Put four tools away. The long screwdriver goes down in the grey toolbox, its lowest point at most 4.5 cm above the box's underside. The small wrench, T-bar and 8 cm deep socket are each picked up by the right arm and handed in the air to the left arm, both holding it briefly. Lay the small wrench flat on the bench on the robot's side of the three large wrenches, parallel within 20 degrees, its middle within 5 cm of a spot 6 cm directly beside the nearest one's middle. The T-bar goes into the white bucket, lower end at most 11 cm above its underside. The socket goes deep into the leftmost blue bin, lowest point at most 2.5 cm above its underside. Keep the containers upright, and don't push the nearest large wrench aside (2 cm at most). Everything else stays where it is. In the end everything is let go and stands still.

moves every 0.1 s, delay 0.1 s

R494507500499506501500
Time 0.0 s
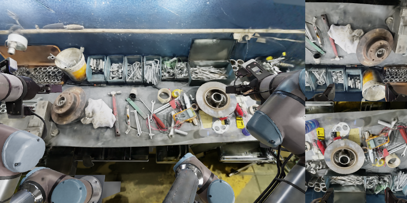C564 R590637332501588548400501501088 L402636332499587549400500498088

R489514501498511502500
R476530502496524504500
R465544502494534506500
R454558503493546508500
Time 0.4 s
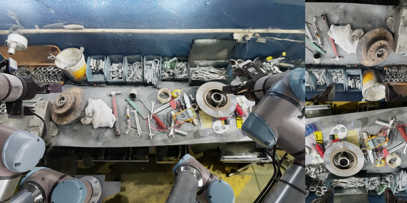C564 R587640332504589546401499510088 L402636332499587549400500498088

R446569503492554510500
R440575504491559511500
R436579504490563511500
R432584504490566511500
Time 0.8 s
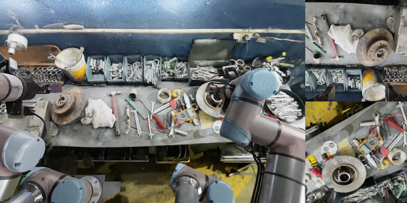C564 R576655333513592536412494547088 L402636332499587549400500498088

R428588503489569512500
R425591503490572512500
R422595503490574512500
R420597503491576513500
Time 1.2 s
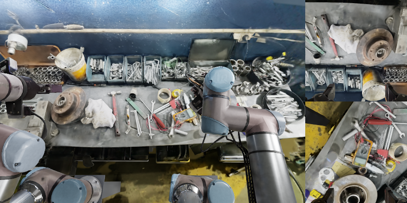C564 R562671334517596521443492581088 L402636332499587549400500498088

R418599503492578513500
R418600503494578514500
R417600502496578514500
R421596502497575513500
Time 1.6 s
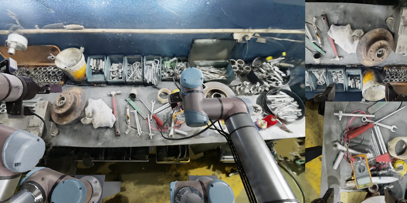C564 R544693335514599505500495600088 L402636332499587549400500498088

R425591502499571512500
R433581502500563510500
R442570502501555509500
R453556502502544507500
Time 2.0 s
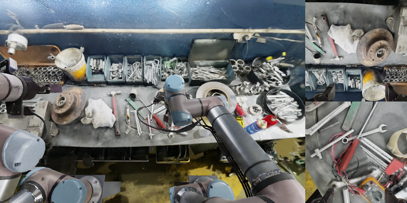C564 R529712336507600499548498588088 L402636332499587549400500498088

R462546501502536506500
R472534501502527504500
R479526501501520503500
R486517501501513502500
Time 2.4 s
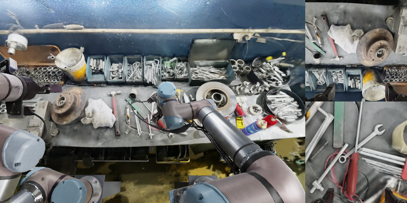C564 R519724337501600499575500566088 L402636332499587549400500498088

R492510501500508501500
R495505500500504501500
R498503500
hold
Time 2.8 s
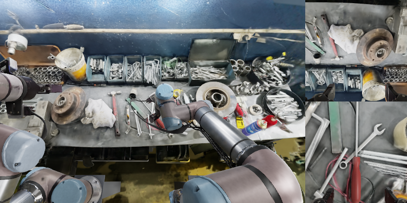C564 R517727337500600500579500561088 L402636332499587549400500498088

hold
hold
hold
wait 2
R500507499500500500460
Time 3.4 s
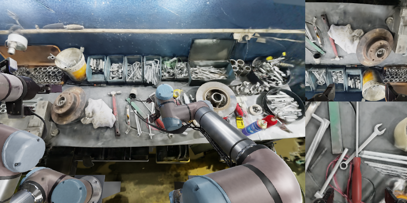C564 R517727337499600500580501560088 L402636332499587549400500498088

R499515498500500500460
R499525497500500499460
R498532497
R498536497500500499471
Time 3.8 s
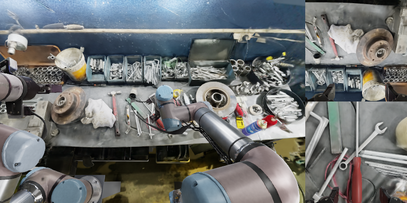C564 R517730336500600500580501560066 L402636332499587549400500498088

R499537497500500500485
R499533498
R500528499
R500519499
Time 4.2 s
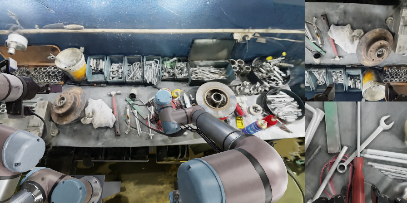C564 R516739336500600500580500560044 L402636332499587549400500498088

R500512500
R500506500
R500503500
hold
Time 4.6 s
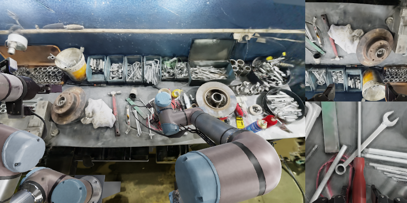C564 R516742336500600500580501560044 L402636332499587549400500498088

hold
hold
hold
R500500500500500500460
R500500500500500500460
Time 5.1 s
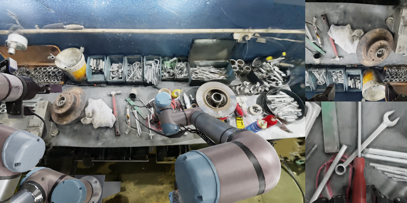C564 R516743336500600500580501560044 L402636332499587549400500498088

R500500500500500500460
hold
R500500500500500500470
R500500500500500500476
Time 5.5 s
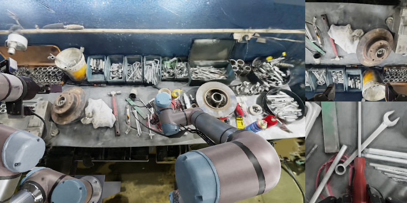C564 R516743336500600500580501560024 L402636332499587549400500498088

R500500500500500500476
R500500500500500500476
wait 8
R500489500
R500479500
R500456500
R500435501
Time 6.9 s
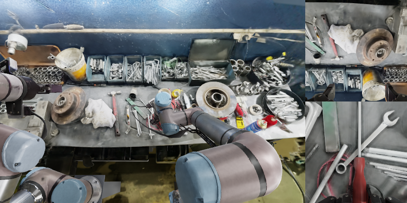C564 R516741335500600499580501560024 L402636332499587549400500498088

R506417506501498500490
R513404511501497500490
R531409524501492500490
R547417536500489500490
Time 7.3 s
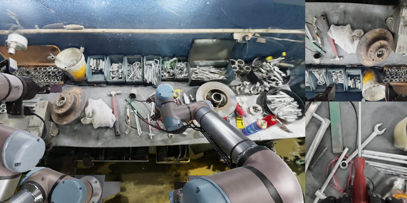C564 R517723337500600499579501561024 L402636332499587549400500498088

R563437549500485500490
R575455559500482500490
R583470565500481500490
R587481568500480500490
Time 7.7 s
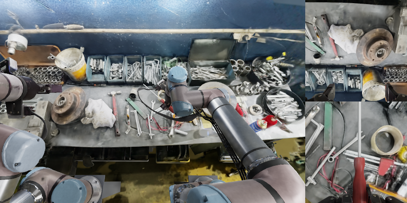C564 R531707348500600499572501570024 L402636332499587549400500498088

R590487570500479500490
R591491570500479500490
R591493571500479500490
R591494571500479500490
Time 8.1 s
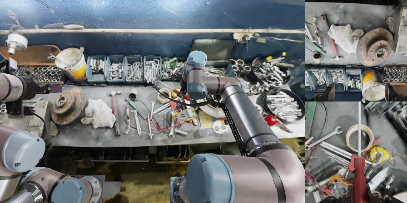C564 R552703365500600499558501581024 L402636332499587549400500498088

R591496571500479500490
R592497571500479500490
R592498571500479500490
R592499571500479500490
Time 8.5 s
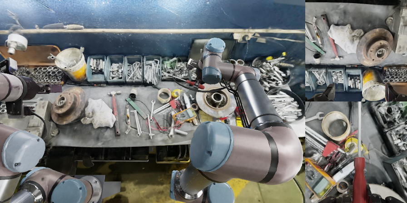C564 R574702382500600499543501590024 L402636332499587549400500498088

R592500571500479500490
R591501571500479500490
R591502571500479500490
R590503570500479500490
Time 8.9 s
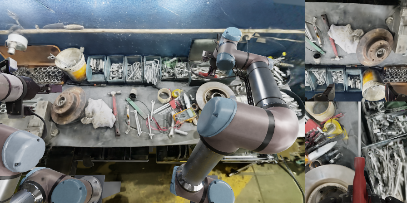C564 R596702399500600499527501596024 L402636332499587549400500498088

R586503567500480500490
R582504563500481500490
R572508556500483500490
R564512550500485500490
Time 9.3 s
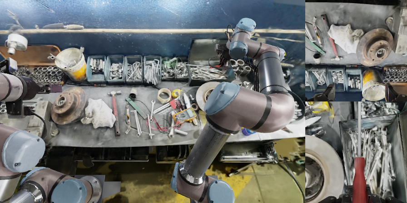C564 R616703416500600499510501599024 L402636332499587549400500498088

R549519538500489500490
R537525528500492500490
R524526518500495500490
R514525510500497500490
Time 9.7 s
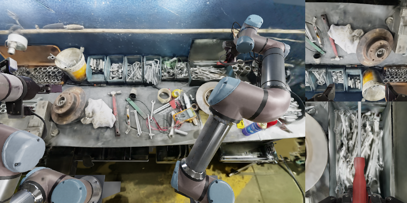C564 R629707426500600499500501600024 L402636332499587549400500498088

R508518506
R504511503
R502506502
R501503501
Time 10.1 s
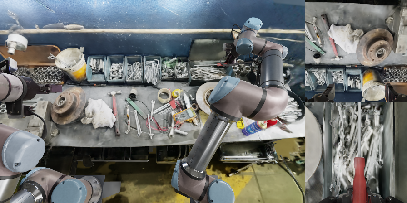C564 R632712428500600499498501600024 L402636332499587549400500498088

hold
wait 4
R500507499
R499515499
R499528498
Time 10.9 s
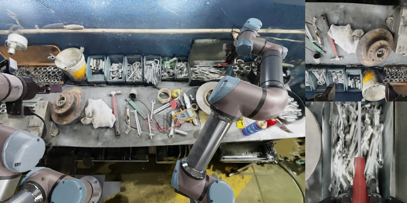C564 R632713428500600499498501600024 L402636332499587549400500498088

R498537497500499500490
R498544497
R498547496
R498545496
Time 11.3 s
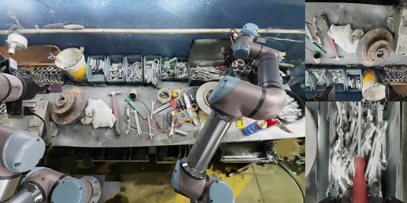C564 R632721427500600499497501600024 L402636332499587549400500498088

R498541496
R498533497
R499527498
R499518498
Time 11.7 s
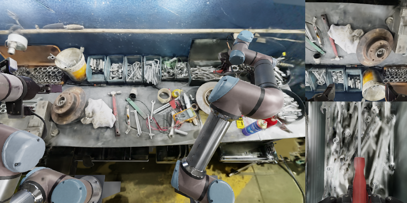C564 R631731426500600499497501600024 L402636332499587549400500498088

R499511499
R499506499
R499503499
hold
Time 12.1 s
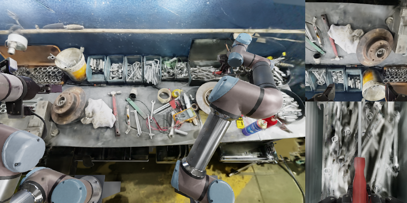C564 R631734426500600499497501600024 L402636332499587549400500498088

hold
hold
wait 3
R500499501500499500518
R500499501500499500518
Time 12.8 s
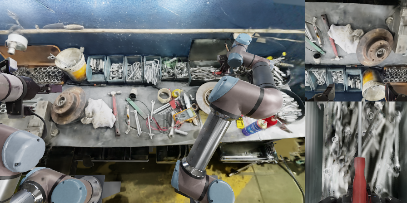C564 R631735426500600499497501600024 L402636332499587549400500498088

R500499501500499500518
R500499501500500500518
R500500500500500500511
hold
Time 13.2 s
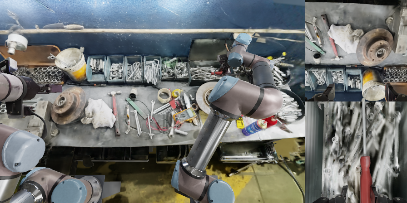C564 R631734426500600499496501600042 L402636332499587549400500498088

hold
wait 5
R500497499
R500494499
R500478499
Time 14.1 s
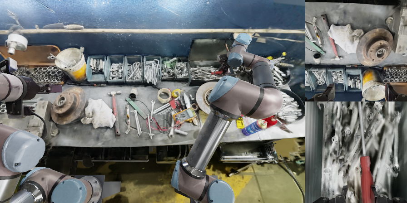C564 R631734426500600500496500600042 L402636332499587549400500498088

R500462499
R500436500
R499416499
R485409488501505500500
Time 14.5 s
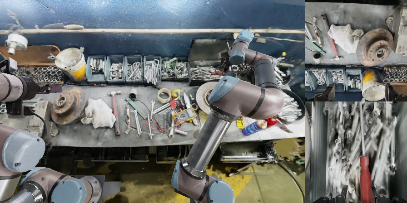C564 R631725426500600499496501600042 L402636332499587549400500498088

R472407478501509500500
R452426462501516500500
R437446449501520500500
R425470439500524500500
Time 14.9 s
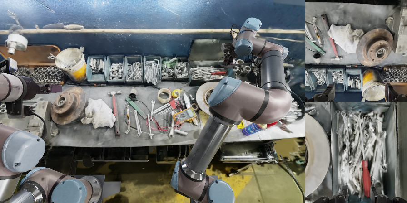C564 R625707421500600499503501600042 L402636332499587549400500498088

R419485434500526500500
R416496431500527500500
R414501430501528500500
R414504429501528500500
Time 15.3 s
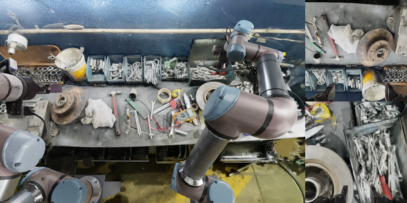C564 R606702406500600499524501597042 L402636332499587549400500498088

R413505429501529500500
R413506429501529500500
R413506429500529500500
R413506429500528500500
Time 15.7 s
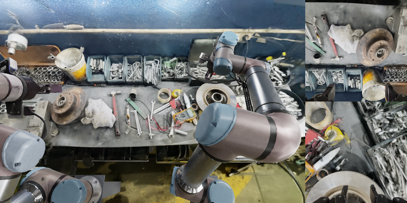C564 R585703389499600499547501588042 L402636332499587549400500498088

R413507429500528500500
R414509429500528499500
R414512429500528499500
R415515429501528499500
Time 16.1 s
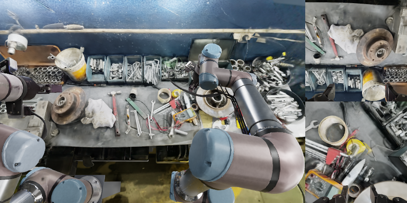C564 R562706370500600499568501573042 L402636332499587549400500498088

R415518429501528500500
R416521430501528500500
R416524430501528500500
R418527432500527500500
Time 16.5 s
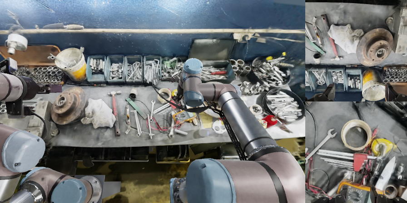C564 R543710355500600499582500557042 L402636332499587549400500498088

R419529433500527500500
R424530437500525500500
R428529440500524500500
R436526447501521500500
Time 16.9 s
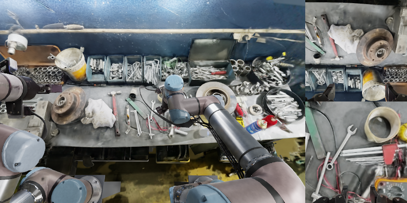C564 R524717339500600499593500537042 L402636332499587549400500498088

R442524452501519500500
R452521460501516500500
R459518466500513500500
R468513474500510500500
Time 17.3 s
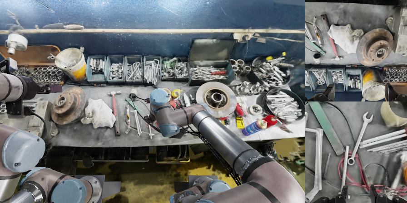C564 R509723327500600500598500522042 L402636332499587549400500498088

R475510480500508500500
R484506487500505500500
R490503492500503500500
R495502496
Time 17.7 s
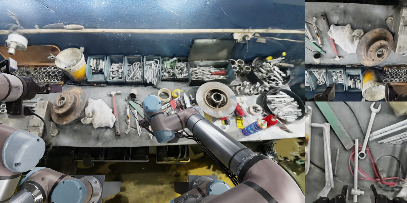C564 R503726321500600500599500514042 L402636332499587549400500498088

R497500498
hold
hold
hold
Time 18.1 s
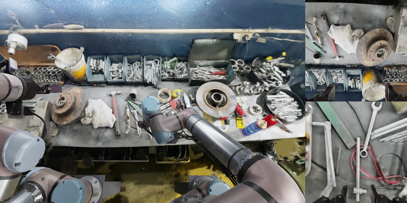C564 R502726321500600499599500514042 L402636332499587549400500498088

hold
hold
R500506501500500500483
R500513501500500500483
R500521500500500500483
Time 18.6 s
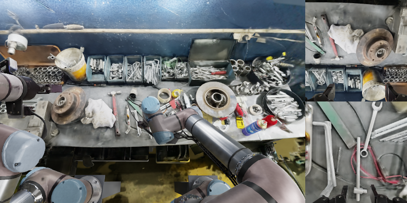C564 R502727321500600500599500514042 L402636332499587549400500498088

R501528499
R501532499
R501534499
R501534499
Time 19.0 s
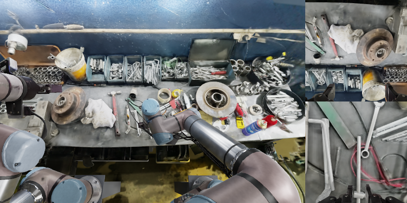C564 R502732321500600500599500514025 L402636332499587549400500498088

R501533499
R501528499
R501523499
R501516499
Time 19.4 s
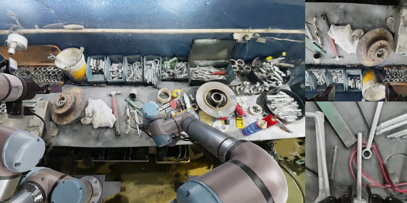C564 R502741321500600500599500514025 L402636332499587549400500498088

R501510499
R501506500
R500503500
hold
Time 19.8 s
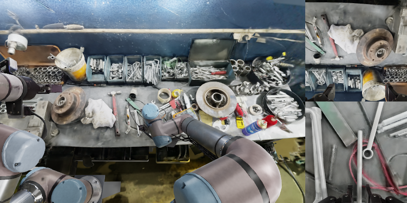C564 R502743321500600500599500514025 L402636332499587549400500498088

hold
hold
hold
hold
R500499500500500500475 L500500500500500500460
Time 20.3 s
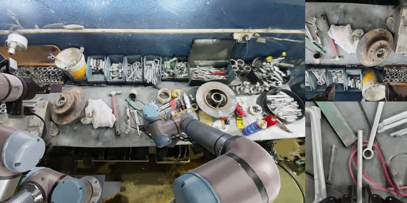C564 R502743321500600500599500514025 L402636332499587549400500498088

R500499500500500500475 L500500500500500500460
R500499500500500500475 L500500500500500500460
hold
R500499500501500500490 L500500500500500500461
